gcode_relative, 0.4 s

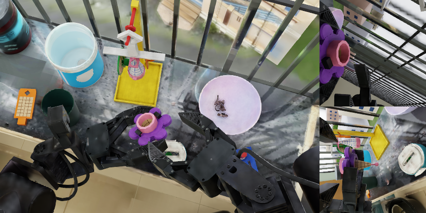R 320 -11 223, 70 46 -55, -53 85 4, 77. L 342 -11 169, 7 -99 12, -88 0 48, 86. Camera 174 34 891, 28 -6 -96, -21 -98 0

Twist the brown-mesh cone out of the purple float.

T1 G91 G1 X0.0 Y0.0 Z0.0 A0.0 B0.0 C0.0 S76.9
T2 G91 G1 X-5.4 Y-7.0 Z-3.3 A-0.5 B0.6 C-1.4 S44.2
